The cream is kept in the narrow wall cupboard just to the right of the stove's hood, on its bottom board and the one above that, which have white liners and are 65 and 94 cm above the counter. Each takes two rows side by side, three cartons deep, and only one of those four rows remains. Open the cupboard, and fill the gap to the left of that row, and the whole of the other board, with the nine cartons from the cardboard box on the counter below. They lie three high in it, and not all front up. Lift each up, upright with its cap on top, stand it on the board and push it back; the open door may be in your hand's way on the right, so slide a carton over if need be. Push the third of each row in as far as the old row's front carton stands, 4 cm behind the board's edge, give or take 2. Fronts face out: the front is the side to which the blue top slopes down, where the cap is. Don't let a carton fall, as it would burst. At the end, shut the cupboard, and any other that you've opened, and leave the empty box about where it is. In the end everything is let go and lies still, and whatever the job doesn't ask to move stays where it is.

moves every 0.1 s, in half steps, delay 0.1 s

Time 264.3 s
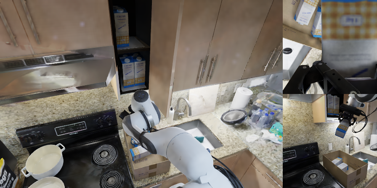C535 R492675439493586550422464551067e544619297

R485320535532474481490
R486352533527478484490
R486344533529478484490
R489338534530478481490
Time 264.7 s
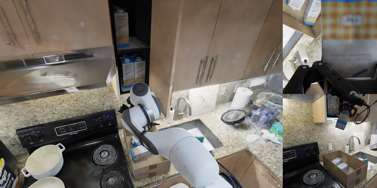C535 R493657440494581558417464541067e545621294

R487318537531476479490
R484350533526480482490
R482344534528480482490
R481336536530478479490
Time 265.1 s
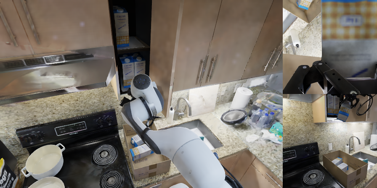C535 R495639442495575566412465533067e546621293

R480318539533476478490
R475350536526478482490
R473344539528478480490e467482532
R472338541529476477490e466478541
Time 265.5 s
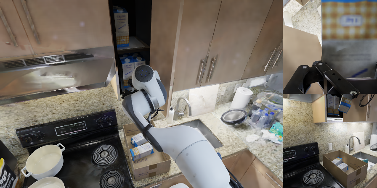C535 R497621443495568573408467524067e546621293

R468366542524480481490
R472350547528480480490
R471338552531480477490
R468364550526482480490
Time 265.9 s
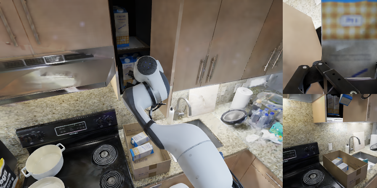C535 R499606444494561579405471515067e545621294

R469348554530482479490
R471336560531480477490
R471364558527482478490
R470348562531480477490
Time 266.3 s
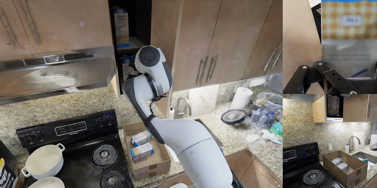C535 R501589446494553584403476509067e544619297

R466338572533478476490
R461364567530480479490
R459348576533478478490
R452382567528482482490
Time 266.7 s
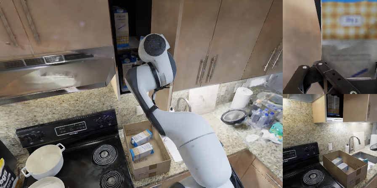C535 R504576449493547588402482502067e542618302

R451360578534480480490
R447384569531482483490
R449358579536478480490
R445382569531480483490
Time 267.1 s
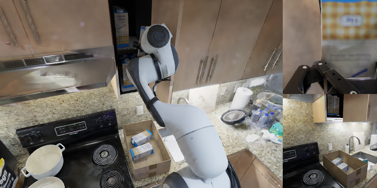C535 R506565454493541591401487498067e541616308

R449358577538478481490
R444382567533480483490
R446358575540480480490
R441382564534482482490
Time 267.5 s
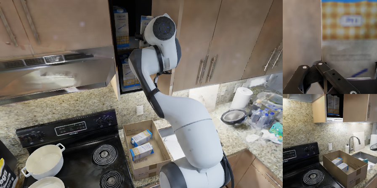C535 R508554459490534594401492492067e539615315

R438400555531484485490
R433426544523488487490
R434438537522488490490
R434444533520488490490
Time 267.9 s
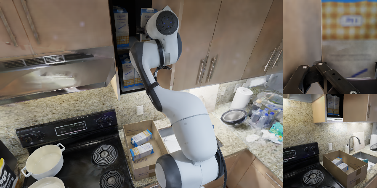C535 R508548462489530595401494490067e536615319

R434448531520488490490
R442454529518490491490
R456464527514494492490
R472478520509498495490
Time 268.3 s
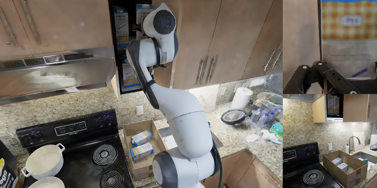C535 R501543464485524596401498485067e534614322

R487488512
R499496504
R506498498
R509502495
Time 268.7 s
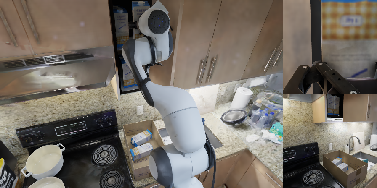C535 R499541466485522596401500485067e532614325

R509504495
R508506498
R506508498
R503508497
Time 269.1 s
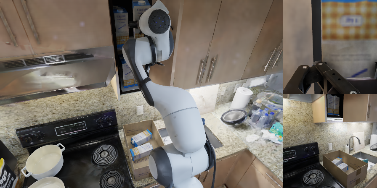C535 R500541466486521597401500485067e532614325

R501508498
R501508496
R499508496
R499506496
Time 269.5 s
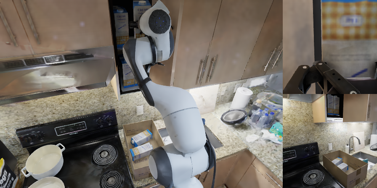C535 R500541466486522597401500485067e532614325

R499504496
R497502497
R497502497
R497500497
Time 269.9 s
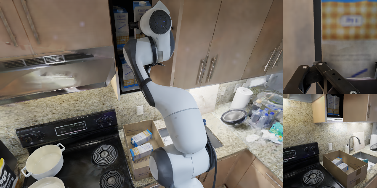C535 R500541466485522596401499485067e532614325

R487498527
R481496557502500499490
R474494580
R472488601506502498490
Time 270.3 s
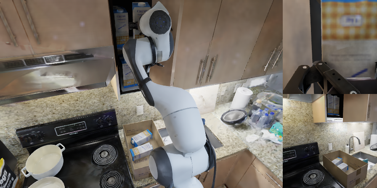C535 R498543469483523596401498483067e530615328

R467480613508504498490
R465474612509504495490
R466470601509506495490
R467472590509506493490
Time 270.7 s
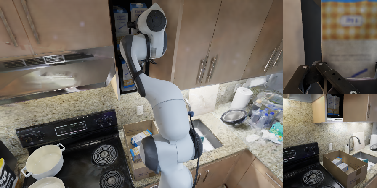C535 R495544484482523596402496483067e523617341

R474482561507506494490
R482492540506506492490
R491508519504506493490
R495516504503504495490
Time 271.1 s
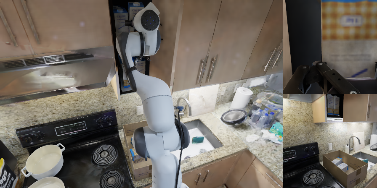C535 R491545492484522596401498484067e518620351

R499510498505504496490
R500518492
R499522490
R499522488
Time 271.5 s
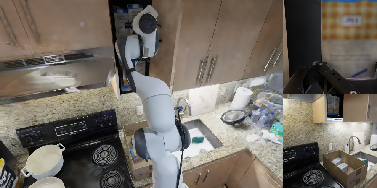C535 R492547493485521597401500485067e519619349

R499522488
R497522488
R497518488
R497518488
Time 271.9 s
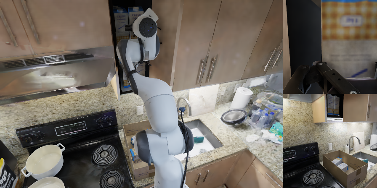C535 R492551492485521597401500485067e520618345

R497518490
R497512490
R495508491
R496508493
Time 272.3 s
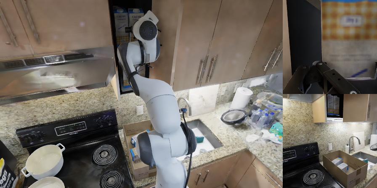C535 R492552492485520597401500485067e522617343

R496508493
R496508495
R496508495
R496508495
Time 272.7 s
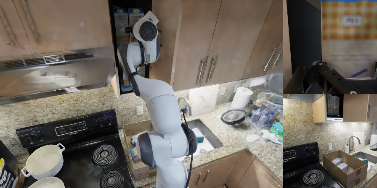C535 R492552491485519597401500485067e522617342

R497508497
R496508499
R496508501
R496508501
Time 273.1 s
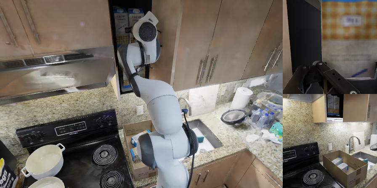C535 R492552491486519597401499486067e522617341

R497508503
R496508501498498499514
R498508501498498499512
R501514473498498499512
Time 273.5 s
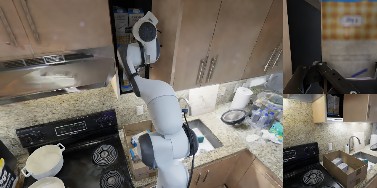C535 R492552491486519597401499485073e523616340

R506520446498498499506
R511530422
R514538407
R512562424494498502500
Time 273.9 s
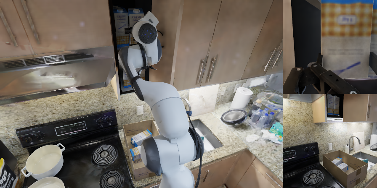C535 R492551482486518597401500486079e528615333

R508584448494498502500
R508586475494500500460
R507578494496502499460
R508554508496502499460
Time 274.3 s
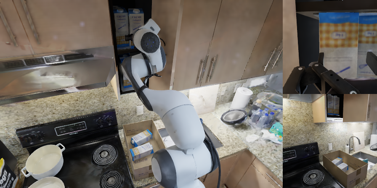C535 R492560475484519597401500483065e535614323

R511534518498504501461
R514518527498504501470
R514512536498506501481
R511508553498506501490
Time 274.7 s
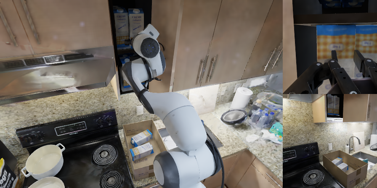C535 R491563476483520596402500483026e535614322

R507506569
R499502587
R495498595
R494496583
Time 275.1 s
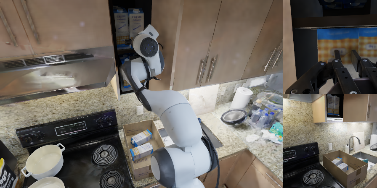C535 R491564482483521596401498483026e532614326

R493498581501504496500
R492500577501504496500
R495500572501504496500
R496502568500504494500
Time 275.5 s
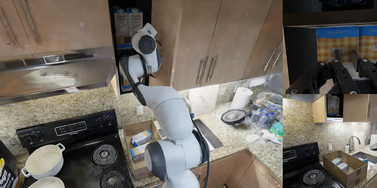C535 R489564488484520597401497484026e528615332

R497502557500502494500
R500504552500502494500
R499504550
R501504549
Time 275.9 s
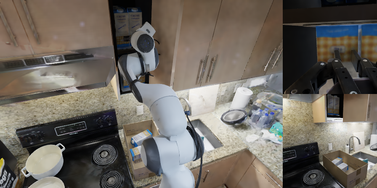C535 R488563492484520597401498484026e525615336

R500506552
R499508550498504494500
R502510545496504495500
R505510540496504495500
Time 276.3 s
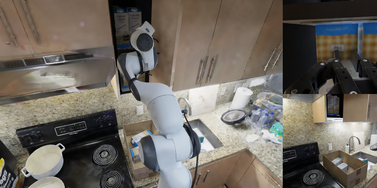C535 R487562495484519597401498484026e524616339

R506512536496502495500
R507512531496502495500
R508512529496502495500
R508512529496502495500
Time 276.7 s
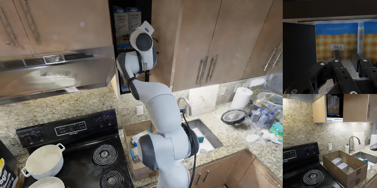C535 R487562496483519597401498484026e522617340

R509514526496504495500
R508512523497504497500
R508512514
R507508509
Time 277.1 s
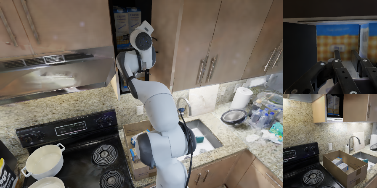C535 R487563499485519597401500485026e521617343

R507506502
R506506498
R506506498
R506506498
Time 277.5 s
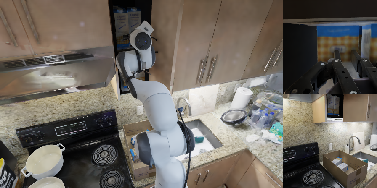C535 R487563499485520597401500485026e521617342

R516504460
R526504422
R538506377
R539504335
R531538321488498510500
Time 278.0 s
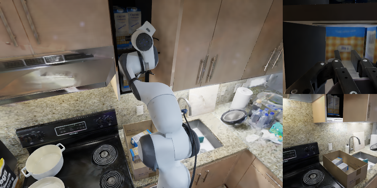C535 R493563492489520597401502488026e526616335

R523578321481500514500
R510624348473504516500
R499652376469508517500
R490670405468512519500
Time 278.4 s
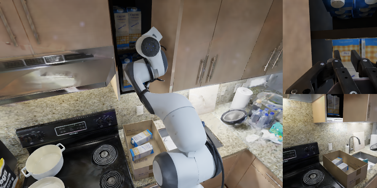C535 R498575473490532594400495492026e536615318

R487674425470516519500
R489670437470520519500
R490666441472522518500
R493660446474522518500
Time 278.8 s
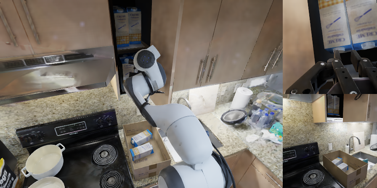C535 R497602468495549587401485503026e538616309

R498656447476524517500
R501654450476524517500e492508450
R501652450476526517500e490508457
R499652451476526517500
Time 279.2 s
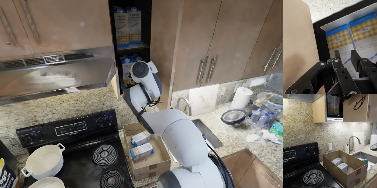C535 R498627465501563578404480518026e537616307

R495652452476526517500
R493652454476526517500
R495650458476526519500
R492650463478528519540
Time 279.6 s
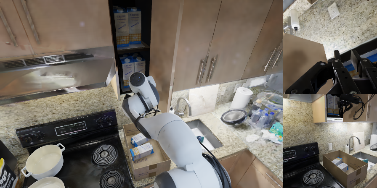C535 R499652461506575566409478534026e534616307

R493650467478528517540
R490650472478528517540
R487650477478528517540
R486648485478528517538
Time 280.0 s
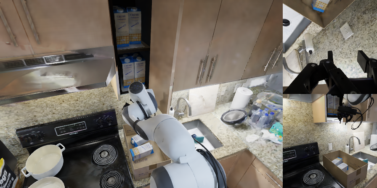C535 R500677458509585552416478549057e532615312

R483648492480530516528
R479646500480530516519
R477646506482530517510
R476646511482530517500
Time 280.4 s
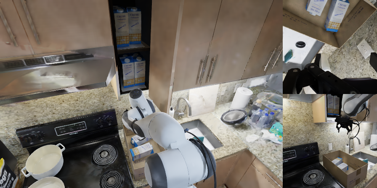C535 R500702457510593536426483565086e528614323

R479646514484530517500
R484646519484530517500
R487644522484530517500
R493642527484532519500
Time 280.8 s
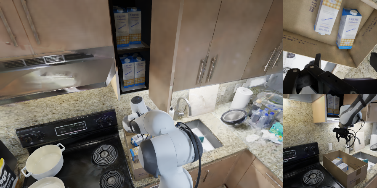C535 R500727457508597521437488577086e523616338

R496640530484532517500
R496636532484532517500
R496632532486530516500
R495610533489524513500
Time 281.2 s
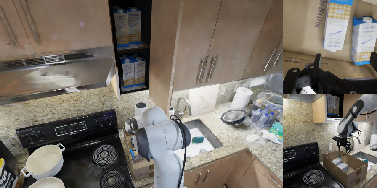C535 R502751458502600507452495588086e518622355

R492590531491518511500
R487548528498510507500
R482514524504504505500
R480490518507500504500
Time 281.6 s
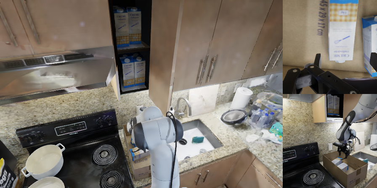C535 R503765461499600500460500592086e516628366

R478478512507500504500
R481476507507498502500
R483478505507498502500
R486480502507498502500
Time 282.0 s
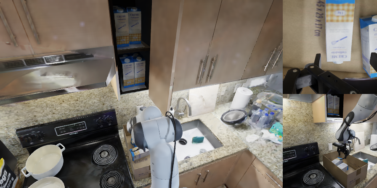C535 R502764462498600501460498592086e516629367

R492484500
R498488494
R502494491
R504500491
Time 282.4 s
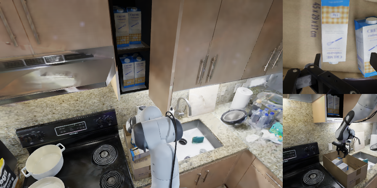C535 R500762463497600503460496591086e516628366

R502502493
R501502496
hold
hold
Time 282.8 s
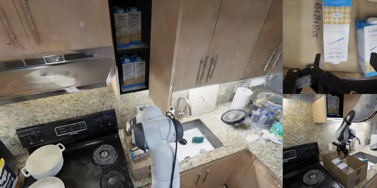C535 R501762462497600503460496591086e516628365

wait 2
R501542504499500502500
R500582506497502505500
R498626509494502508500
R499656513493500510500
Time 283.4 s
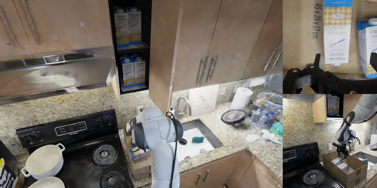C535 R501768461495600503461496592086e516631369

R498652515493500510500
R496638522493500510500
R490608525494500508500
R487584527498498507500
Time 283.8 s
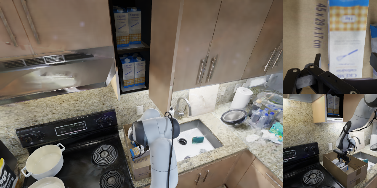C535 R501788460491600499461498592086e517639379

R486566525498498507500
R486558518500500506500
R488552518
R492552515499500504500
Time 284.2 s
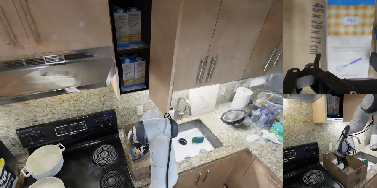C535 R500795461490599499461497592086e517645384

R491550513
R491552513497498505500
R493550512
R493548512
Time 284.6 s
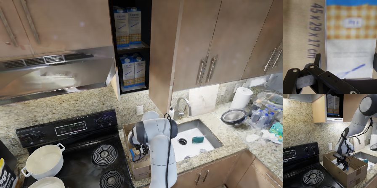C535 R499799461489599498461497592086e517648386

R495540512
R495530512
R495524512
R495520512
